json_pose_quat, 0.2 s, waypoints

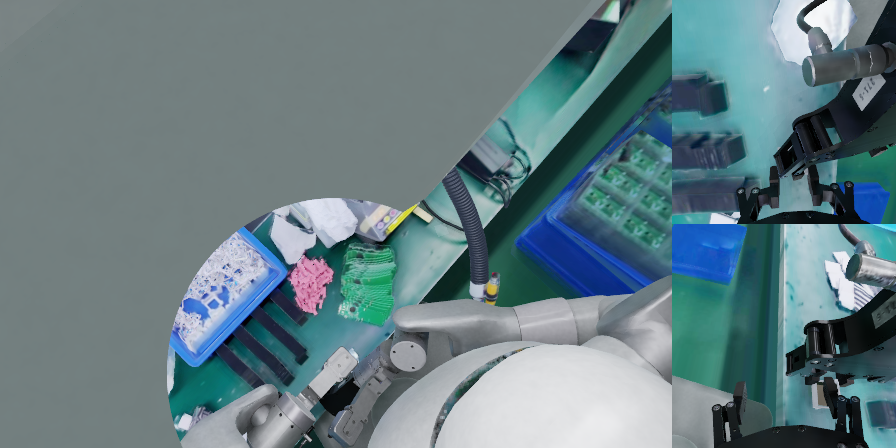R 113 167 6, -11 80 -59, 92 30 25, 71. L 146 199 15, 0 0 -100, -97 -24 0, 26. Camera 184 81 1032, 21 -14 -97, -55 -83 0
{"right": {"position": [0.113, 0.167, 0.006], "rotation": [0.292, -0.478, -0.751, -0.349], "gripper": 0.071}, "left": {"position": [0.146, 0.199, 0.015], "rotation": [0.000, -0.789, 0.615, 0.001], "gripper": 0.026}}

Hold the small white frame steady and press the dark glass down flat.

{"left": {"position": [0.146, 0.198, 0.015], "rotation": [0.000, -0.789, 0.615, 0.000], "gripper": 0.021}}
